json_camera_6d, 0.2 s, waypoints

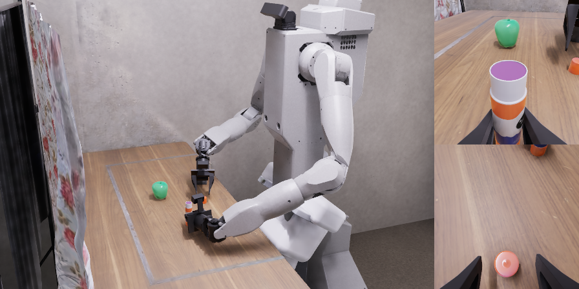R -61 202 1980, 2 90 -43, -100 1 -3, 51. L -107 275 1793, -50 -13 85, 86 -18 48, 26. Camera 918, 0 -94 -34
{"right": {"position": [-0.061, 0.202, 1.980], "rotation": [0.028, -0.431, -0.902, -0.999, 0.008, -0.035], "gripper": 0.051}, "left": {"position": [-0.107, 0.275, 1.793], "rotation": [-0.092, -0.976, -0.199, 0.859, -0.179, 0.480], "gripper": 0.026}}

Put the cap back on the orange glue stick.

{"right": {"position": [-0.058, 0.226, 1.985], "rotation": [0.027, -0.435, -0.900, -0.999, 0.011, -0.035], "gripper": 0.052}, "left": {"position": [-0.107, 0.275, 1.793], "rotation": [-0.092, -0.976, -0.200, 0.859, -0.179, 0.480], "gripper": 0.000}}
